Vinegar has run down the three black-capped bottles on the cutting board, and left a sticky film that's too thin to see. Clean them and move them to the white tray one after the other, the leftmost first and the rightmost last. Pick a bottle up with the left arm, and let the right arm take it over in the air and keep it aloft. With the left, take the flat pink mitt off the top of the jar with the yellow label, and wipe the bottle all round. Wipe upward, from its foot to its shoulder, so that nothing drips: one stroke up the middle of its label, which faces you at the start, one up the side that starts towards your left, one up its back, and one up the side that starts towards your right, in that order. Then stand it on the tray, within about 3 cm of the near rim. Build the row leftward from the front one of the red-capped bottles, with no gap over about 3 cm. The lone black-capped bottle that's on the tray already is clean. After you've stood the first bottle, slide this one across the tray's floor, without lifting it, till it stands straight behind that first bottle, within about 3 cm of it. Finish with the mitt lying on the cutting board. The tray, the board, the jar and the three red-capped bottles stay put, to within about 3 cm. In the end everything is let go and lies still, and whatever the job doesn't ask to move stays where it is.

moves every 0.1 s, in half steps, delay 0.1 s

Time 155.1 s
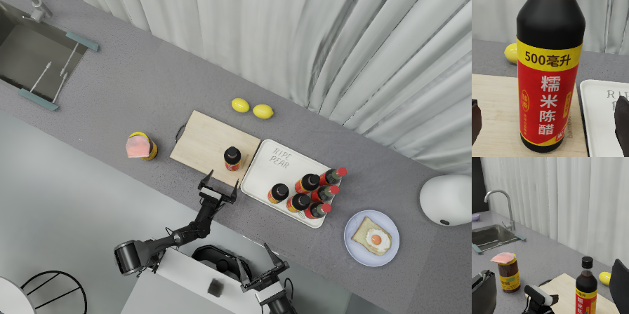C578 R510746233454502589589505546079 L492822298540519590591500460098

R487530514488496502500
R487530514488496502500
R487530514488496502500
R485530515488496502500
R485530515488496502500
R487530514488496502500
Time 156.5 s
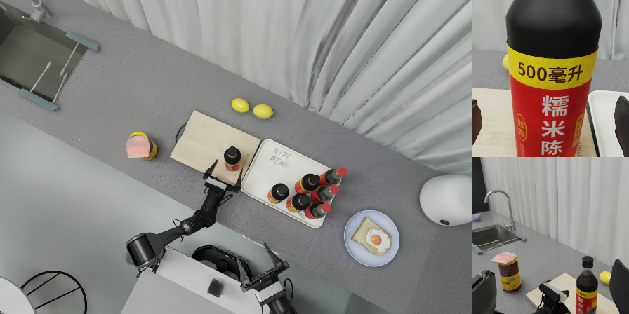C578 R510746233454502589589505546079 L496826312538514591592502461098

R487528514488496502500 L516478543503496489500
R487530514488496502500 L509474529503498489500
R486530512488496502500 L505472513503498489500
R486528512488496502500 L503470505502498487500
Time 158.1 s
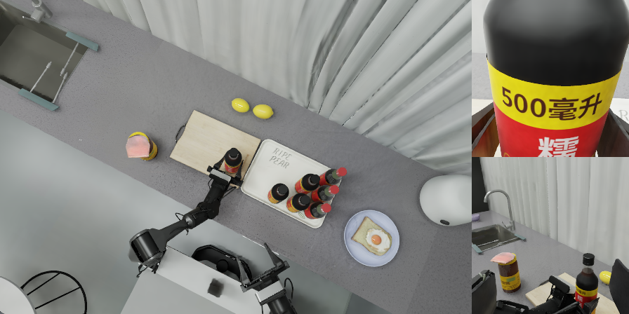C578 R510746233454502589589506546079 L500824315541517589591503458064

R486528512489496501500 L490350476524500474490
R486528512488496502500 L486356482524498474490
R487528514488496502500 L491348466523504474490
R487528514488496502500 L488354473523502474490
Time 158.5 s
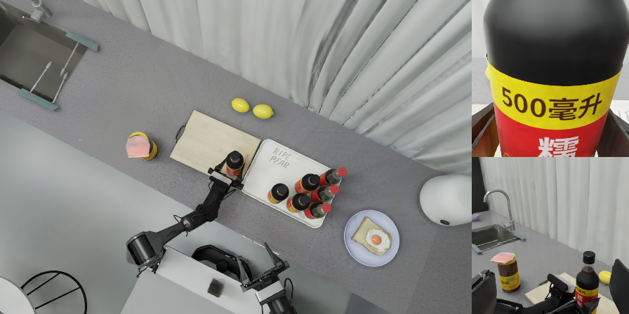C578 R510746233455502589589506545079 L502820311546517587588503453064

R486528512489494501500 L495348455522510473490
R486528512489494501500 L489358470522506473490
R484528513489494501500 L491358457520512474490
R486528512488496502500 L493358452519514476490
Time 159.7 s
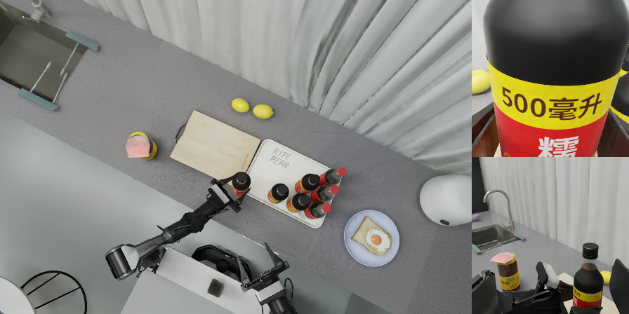C578 R510746233455502589589506545079 L508803288577518562563501422064

R486528512488494502500 L471342459507520469490
R486528512489494501500 L471354475508510469490
R484528513489494501500 L472344456504522469490
R486528512488496502500 L473356469504512469490
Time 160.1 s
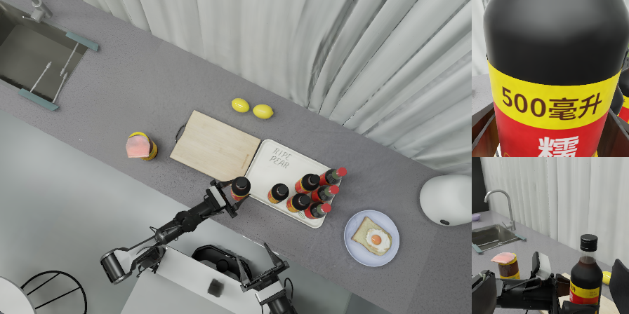C578 R510746233454502589589505546079 L507796283584518551552500415064

R487528514488496502500 L478350446503524467490
R487528514488496502500 L479362459503514467490
R487528514488496502500 L483354441502524465490
R486528512488496502500 L482364453500516466490
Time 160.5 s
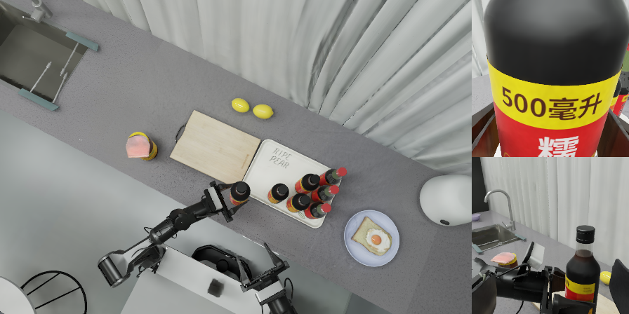C578 R510746233454502589589505546079 L507790277590519539540499408064

R486528512488496502500 L487364437500522466490
R486528512488496502500 L490360421499526464490
R486528512489496501500 L488368434499520464490
R486528512489494501500 L487370437497518463490
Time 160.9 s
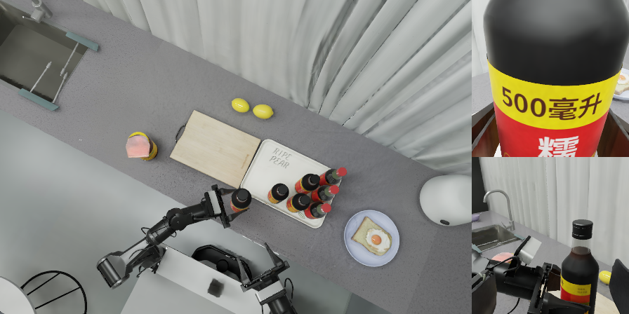C578 R510746233455502589589506545079 L508786269595519527527499404064

R486528512489494501500 L492370425496522462490
R484528513489494501500 L494368408494530463490
R486528512488496502500 L492372421494524463490
R487528514488496502500 L490372421492522463490
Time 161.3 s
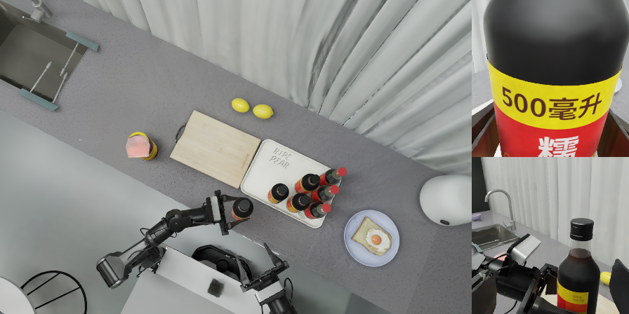C578 R510746233454502589589505546079 L509783261597518515515499401064

R487528514488496502500 L486376439492514463490
R487528514488496502500 L487378437491516462490
R486528512488496502500 L486380435490518464490
R486528512488496502500 L485380433490518464490
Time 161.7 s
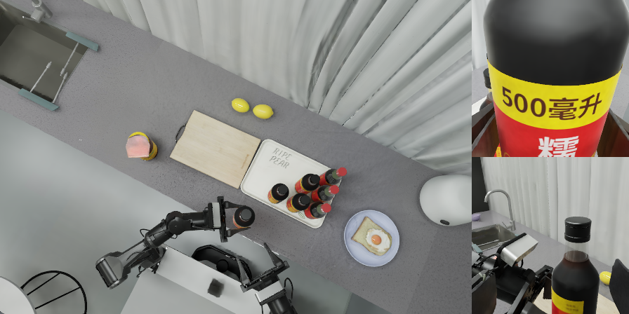C578 R510746233454502589589505546079 L510781256598517507507499400064

R487528514488496502500 L484380436488516464490
R486528512488496502500 L485382442488514464490
R486528512488496502500 L484384448488512464490
R486528512488496502500 L483382450488512464490
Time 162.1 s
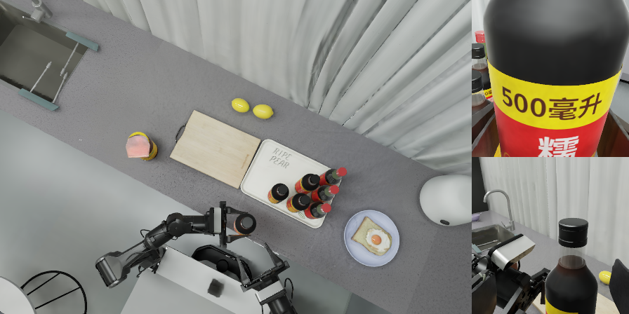C578 R510746233455502589589506545079 L511780251599517501501499400064

R486528512489494501500 L481382451488510464490
R486528512489494501500 L481382451486510465490
R484528513489494501500 L482384453486510465490
R486528512488496502500 L480386458486508465490
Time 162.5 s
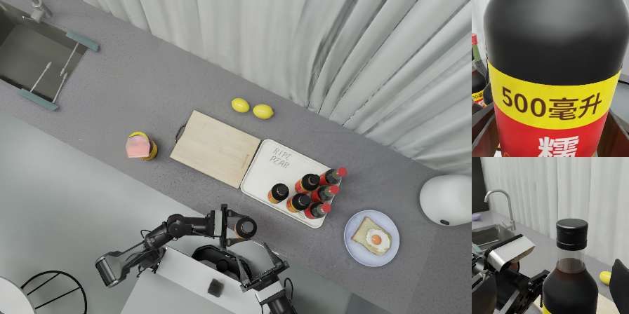C578 R510746233454502589589505546079 L511779247599517497497500400064

R487528514488496502500 L480388466486506465490
R487528514488496502500 L481388467486506465490
R487528514488496502500 L480388470486504465490
R486528512488496502500 L480388470486504465490
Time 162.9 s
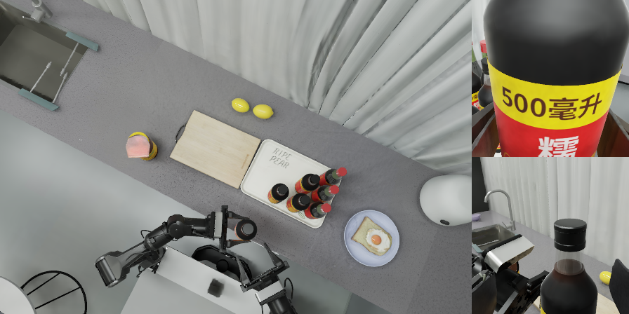C578 R510746233454502589589505546079 L511779247599517496496500400064

R486528512488496502500 L480388470484504465490
R487528514488496502500 L481388472484504465490
R486528512489496501500 L481388472484504465490
R486528512489496501500 L481388472486504465490
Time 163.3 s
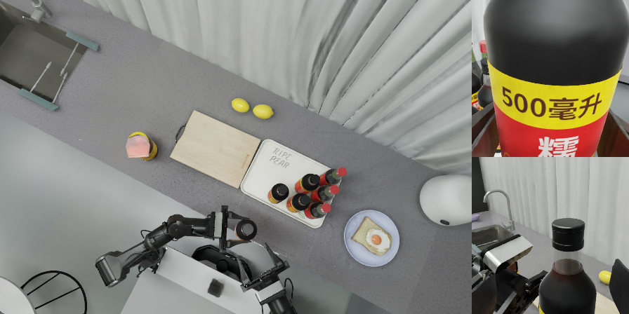C578 R510746233455502589589506545079 L511779247599516496496500400064

R486528512488494502500 L481390472486504465490
R486528512488496502500 L481390472484504465490
R484528513489494501500 L479390473484504465490
R486528512488494502500 L479392473484502465490
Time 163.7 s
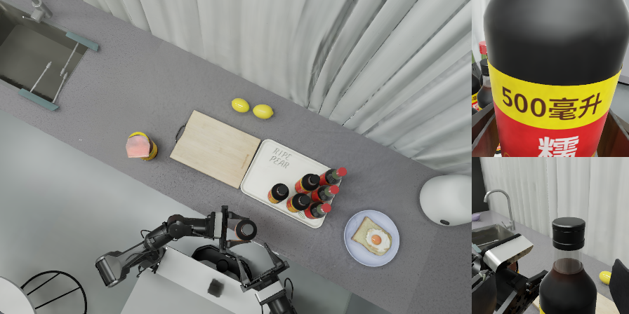C578 R510746233454502589589506545079 L511779246599516495495500400064

R486528512488496502500 L479392473485502467490
R486528512488496502500 L479390473484502465490
R486528512488496502500 L482390474484502465490
R486528512488496502500 L482390474484502465490
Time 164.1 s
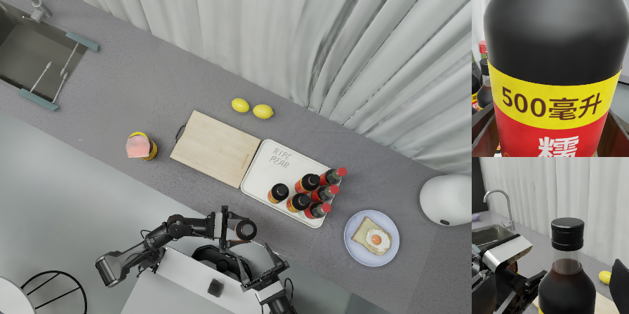C578 R510746233455502589589506545079 L511779246599516495495500400064

R486528512488494502500 L480390474484502465490
R486528512488494502500 L500500500500500500490
R484528513489494501500
R486528512488496502500 L499480494496500493490
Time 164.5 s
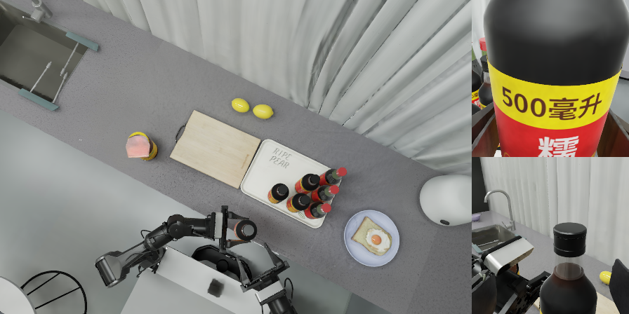C578 R510746233454502589589505546079 L511786248597524496495505400064

R486528512488496502500 L501444488488500481490
R486528512488496502500 L498412483485500472490
R486528512489496501500 L497400481485500467490
R486528512489496501500 L497400481485500467490
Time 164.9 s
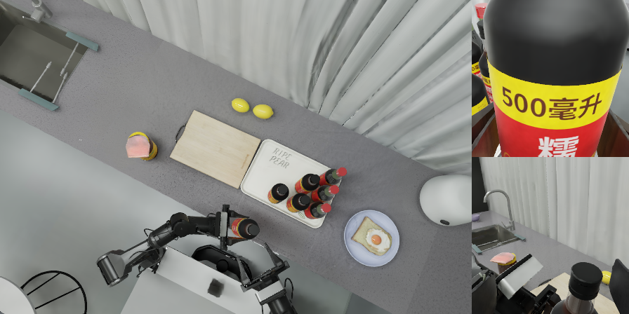C578 R510746233454502589589506545079 L511792248595530496494505400064

R486528512488496502500 L497400481485498467490
R487528514488496502500 L497398481485498467490
R486528512488494502500 L498398483485500467490
R486528512489494501500 L497398481485500467490
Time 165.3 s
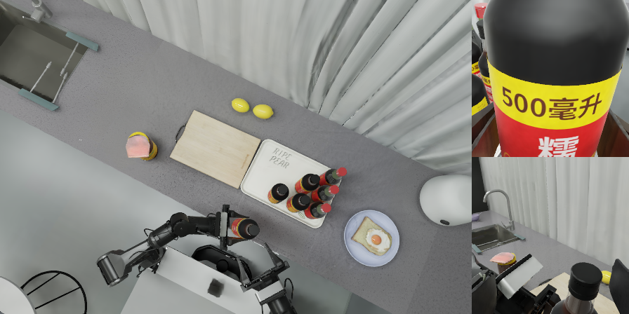C578 R510746233455502589589506545079 L511792248595530496494505400064

R484528513489494501500 L497398481485498467490
R486528512488496502500 L498398483485498467490
R487528514488496502500 L498398483485498467490
R487528514488496502500 L497398481485498467490
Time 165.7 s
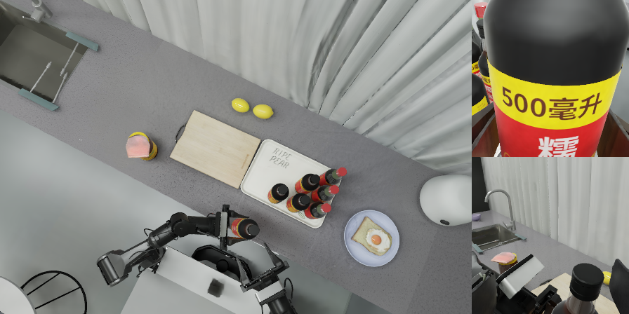C578 R510746233454502589589505546079 L511792248595531496494505400064

R487528514488496502500 L497398481485498467490
R486528512488496502500 L497398481485498467490
R486528512488496502500 L497398481485498467490
R487528514488496502500 L498398483485498467490
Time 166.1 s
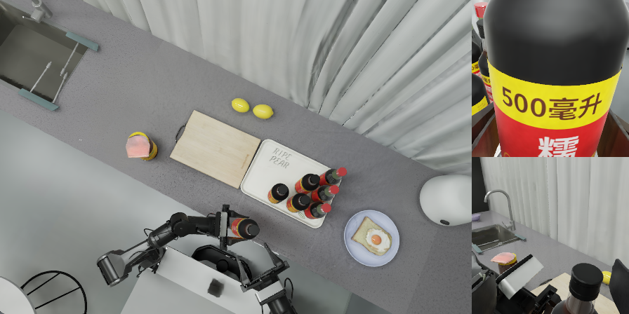C578 R510746233454502589589506545079 L511791248595530496494505400064

R486528512489496501500 L498406483486500469490
R486528512489496501500 L498424483486500473490
R486528512488494502500 L499442485487500480490
R486528512488496502500 L498450488486500482490
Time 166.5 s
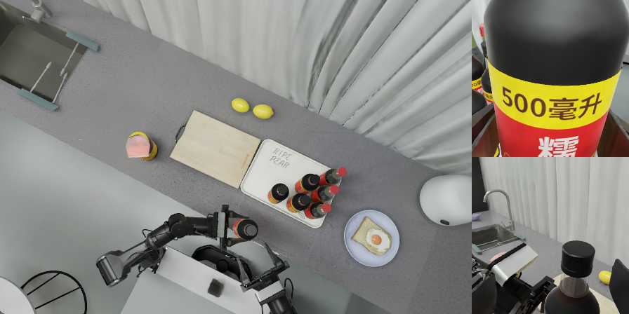C578 R510746233454502589589506545079 L511785248597524496495505400064

R486528512489494501500 L498452488486500482490
R486528512488494502500 L498452488486502482490
R486528512489494501500 L498452488486502482490
R486528512488496502500 L498452488489500483490
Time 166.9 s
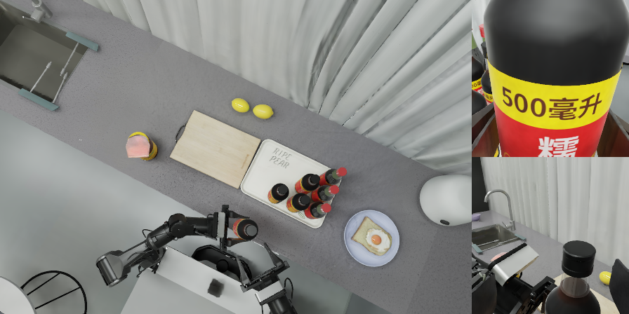C578 R510746233454502589589505546079 L511785248597524496495504400064

R486530512488496502500 L498454488487500484490
R486528512488496502500 L498452488487502484490
R486528512488496502500 L498452488489502483490
R486528512488496502500 L498452488489502483490
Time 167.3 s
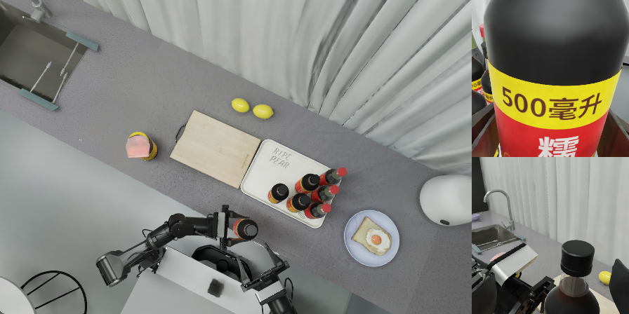C578 R510746233454502589589505545079 L511785248597524496495505400064

R486528512488496502500 L498454488489502483490
R486528512488496502500 L498454488487500484490
R488522524495496503500 L495432478485502476490
R488516538503498505500 L490410469481502467490
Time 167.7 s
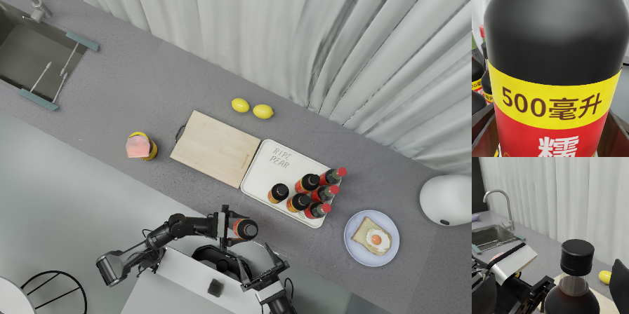C578 R510746234455502589589506545079 L511785248597524496495505400064

R482512552505498504500 L489406467482502466490
R478514561501500506500 L489408470481502467490
R474516563496500505491 L491426475484504474490
R471512561494498505491 L494440480484504479490
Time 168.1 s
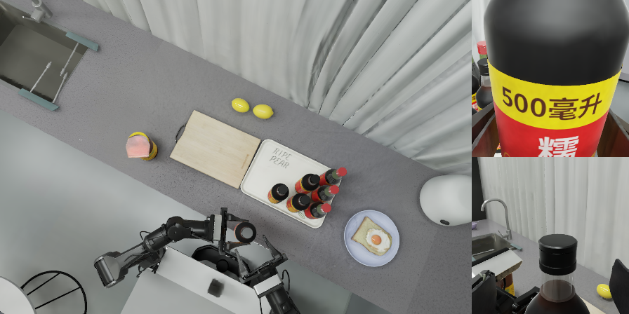C578 R509746241456497590590504544075 L510778245599515495495502400064

R474508550496496505485 L495448487488502481490
R476506540496496505489 L495450491491502482490
R482508525496498505495 L495452487489502483490
R488508515496498505500 L496452484484502483490
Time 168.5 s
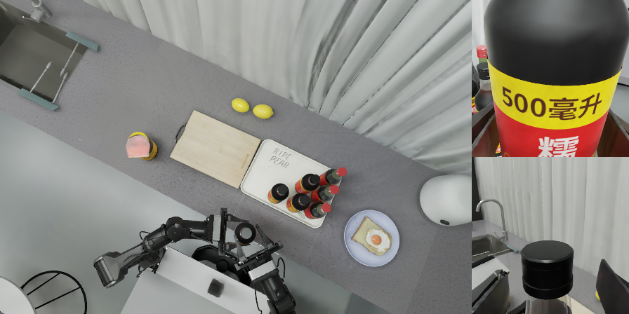C578 R506745248456496590590503544060 L510778245599515495495502400064

R490508507494496505460 L495452487486502482490
R488508502493494508460 L494452492491502482490
R492508502494496505460 L494454489487502484490
R497508504495498503471 L496454484485502485490
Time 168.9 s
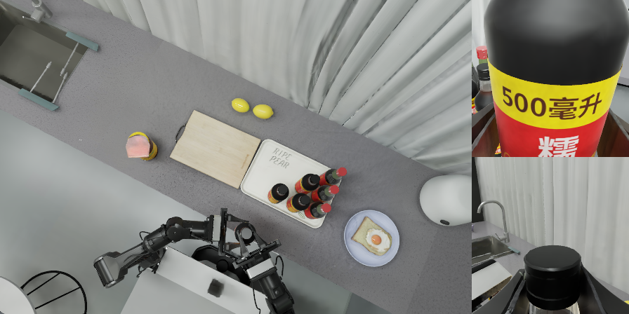C578 R505745249456496590590503544030 L510778244599515495495502400064

R499492498499498507471 L500468487485504488490
R502478490504498512471 L502482490487504493490
R508456480510498515490 L504498491487504498490
R512436471518498518490 L509514491488506502490
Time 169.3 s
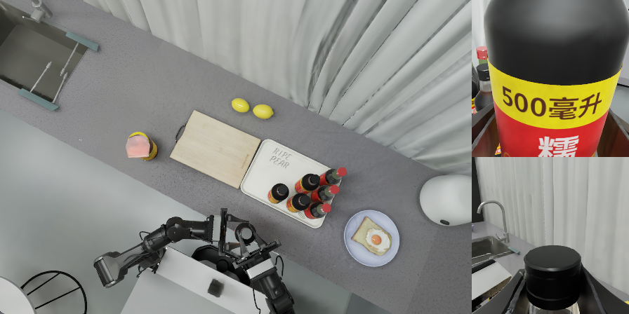C578 R505745249456496590590503544030 L510777244599515495495502400064

R511434469518498518490 L507516492488506502490
R512432467519498519490 L508516494489506501490
R515432469518500518490 L496514493488506502535
R521432471519502515490 L486512491485506501535
R534432471519506515490 L462506493483508502528
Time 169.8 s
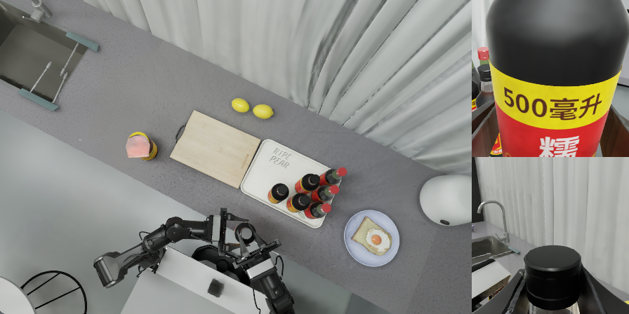C578 R505745249456497590590503544030 L509776245599513497496503400090

R548430470519510515490 L443508494480508504508
R573420471521520514490 L440512498474504502500
R592410469522528511490 L448512505469496501500
R577406462524522512490 L471516501469498501500
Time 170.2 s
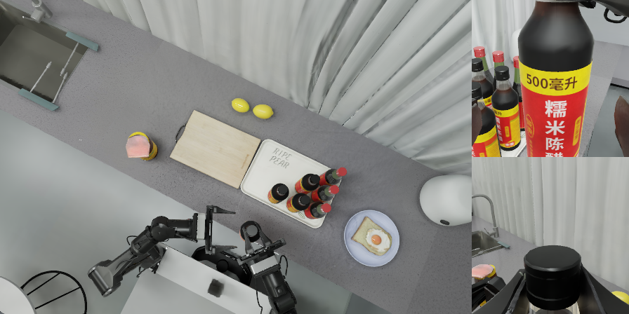C578 R513747252465501594594503535030 L497772248599511501501502400098

R579394456526524511490 L483516511465492498500
R582388454529526512490 L486518521460486496500
R571392454527520513490 L492520523461486495500
R572394457527522508490 L492522531461482495474
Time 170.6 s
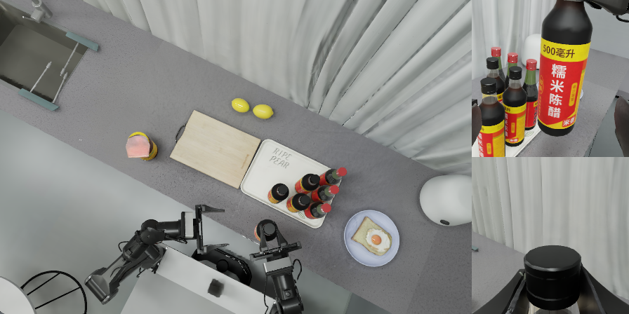C578 R525742252480501598598502520030 L492769250599507510511492401098

R576394460526526507490 L490526537459478495474
R562404463526520507490 L495528534461482495487
R565406466526524507490 L493532538463480495500
R570408465525526505490 L491536543462478493500
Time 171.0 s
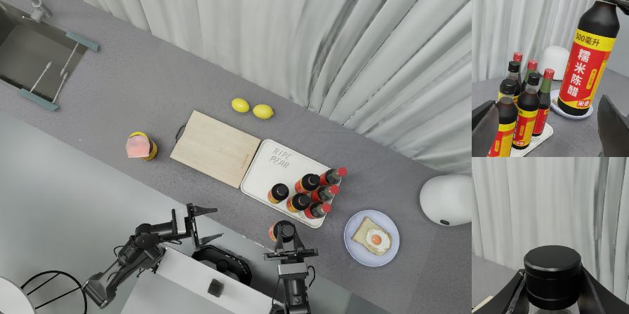C578 R537736251494499600600500506030 L488767254597503523523481405073

R559412467523522506490 L495538541464482496500
R565412464523524501490 L494542544465480494500
R570410461523528501490 L491546548464476492500
R559416462525524500490 L494548544467478493500
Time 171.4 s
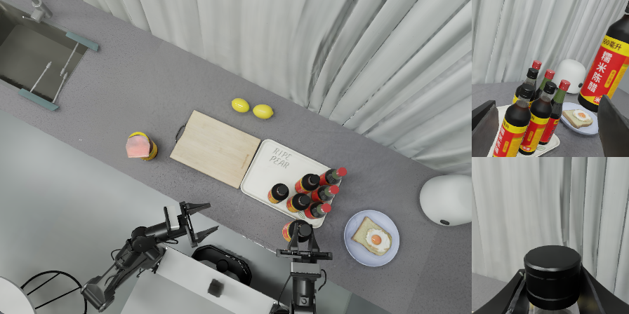C578 R549731252510500599599501490030 L483767259593500537535470411073

R563416460524526499490 L494550548467478493500
R569416459523528497490 L491556552467476493500
R558420460523524497490 L496556548469480493500
R561420457522528495490 L493560551472478490500
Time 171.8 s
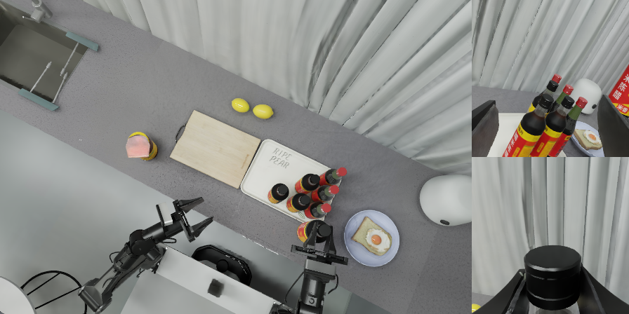C578 R561727252527500596596500473030 L478768265586497551545458421073

R566420454522532495490 L491564557474474489500
R557422454525528496490 L494564553476476492500
R533430455524516494490 L488568558476474488500
R508436460523506492490 L481574567478470484500
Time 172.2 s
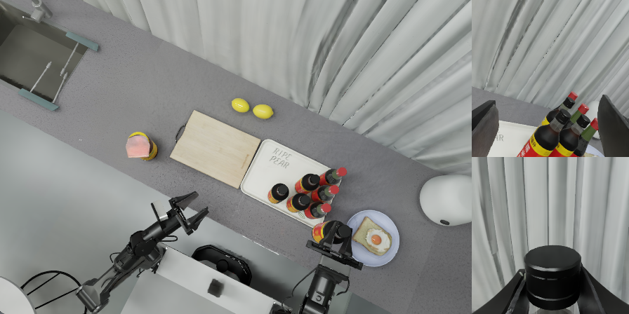C578 R572724251542500591591500458030 L474771271578493562550448431073

R493440461521500493490 L473582573480466479500
R488440461521498493490 L468584573481464476500
R488440461523498492490 L463586571481466472500
R487438462523496492490 L459588569481468472500
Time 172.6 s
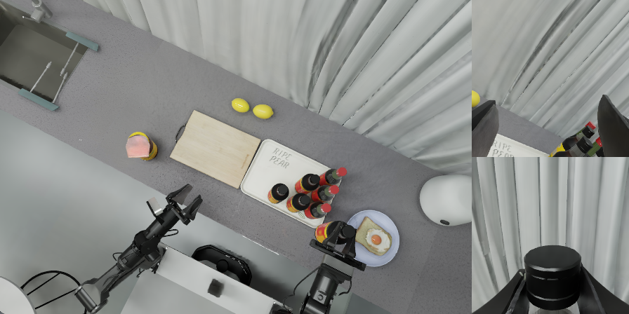C578 R573725251543501590590500457030 L468777279565486575553437443073

R487438462523496492490 L474574550484480483500
R487438462525496491490 L473574548486482487500
R487438462523496492490 L464582553484480486500
R487440462523496492490 L471578547485482488500
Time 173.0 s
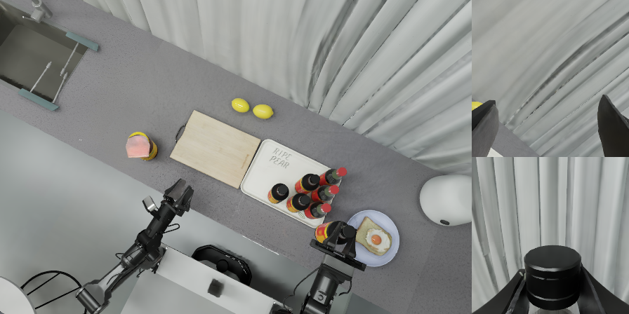C578 R573724251543501590590501457030 L459783286549479584547424454073

R487438462522496491490 L464578548482482487500
R487440462523496492490 L456580550481480485500
R485440463523496492490 L460580548480482488500
R485440463523496492490 L458584549477482487500
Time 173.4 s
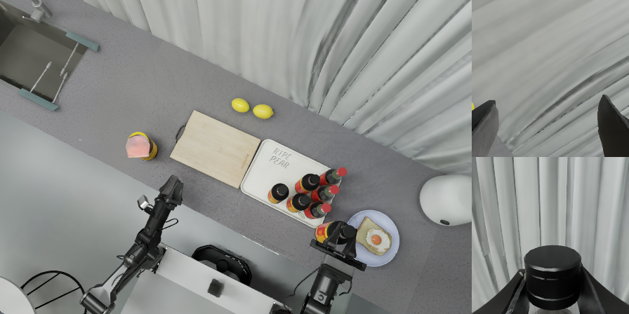C578 R573724251543501590590501457030 L450787291536477590540416463073

R485440463522496491490 L449586549476480485500
R485440463522496491490 L454582547477482487500
R485440463522496491490 L448582543476480485500
R485440463523496492490 L441582542476478484500
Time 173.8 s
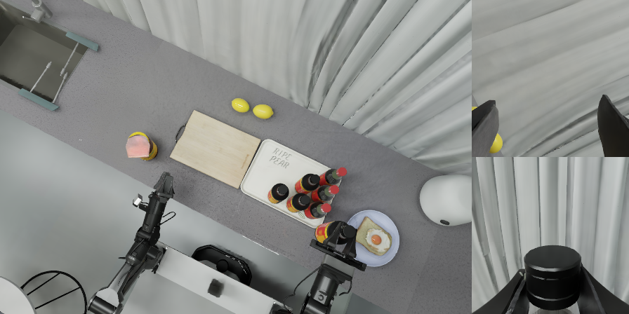C578 R573724251543501590590501457030 L441793297524480595532409473073

R485440463523496492490 L447576537477480487500
R486442465523498492490 L442576535478480484500
R486444465520498492490 L435578534476478481500
R488446464520498492490 L443574530478480484500
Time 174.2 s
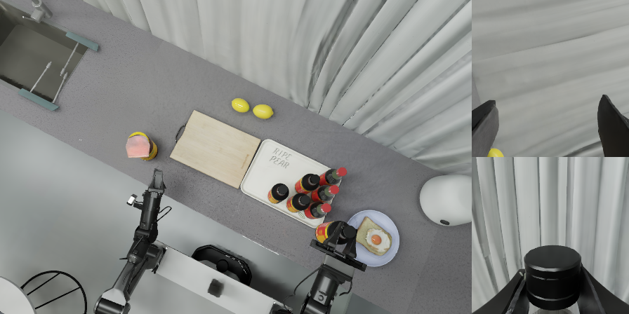C578 R574724251544500590590501456030 L431798301510484598522404482073

R489446465520496492490 L442576526477480483500
R489448465519496492490 L441574525477480483500
R485448467520496494490 L440574523479480482500
R487450466520498494490 L460568519481488490500
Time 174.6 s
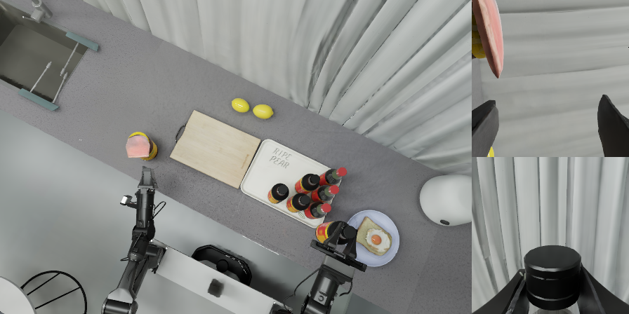C578 R573723250543499590590501457030 L421801303497488599512401489073

R488452468520498494490 L468566517480490492500
R489452467519498492490 L469564514482490491500
R488454468519498492490 L469564514482490491500
R488454468519498492490 L473564512483490493500
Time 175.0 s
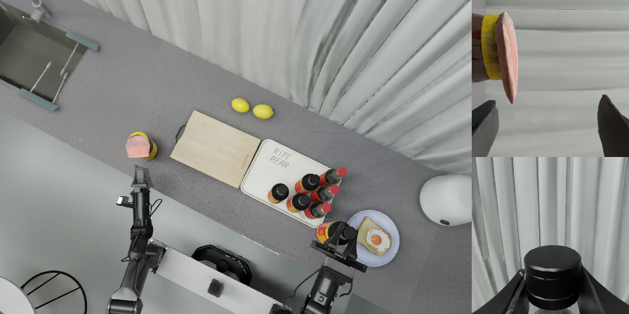C578 R574723250544499590590501456030 L416803304491491599506401491073

R488454468519498492490 L477562512482492496500
R488454468517496493490 L479560511482492496500
R489454470517496493490 L477560512483492493500
R486454469517496493490 L477560512483492493500
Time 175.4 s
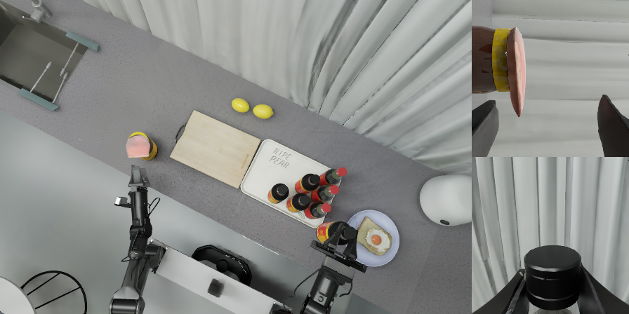C578 R573723250543499590590501457030 L413804304488492599503400493073

R488452468520496494490 L479560511483494493500
R488452468520498494490 L485556510483496498500
R488452468519498492490 L491556509484498499500
R488452468517498493490 L496554509484498499500
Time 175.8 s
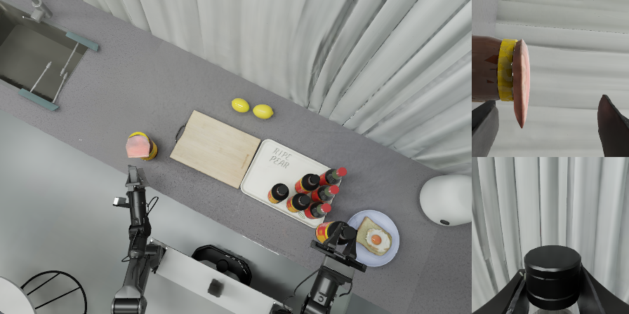C578 R573723250543498590590501457030 L411805304485494599500400494073

R489454467517498493490 L496554509484498499500
R489454467517498493490 L496554509485498501500
R489456470517498493490 L497552508485498501500
R489456470517498493490 L497552508485498501500
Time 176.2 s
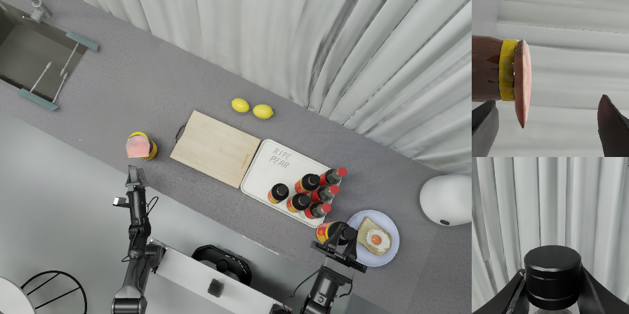C578 R573722250544498590590501457030 L411805304486494599500400494073

R489456470517498493490 L496552509485498501500
R489456470517498493490 L496552509485498501500
R489456470517498493490 L496552509485498501500
R490456469517498493490 L496552509485498501500
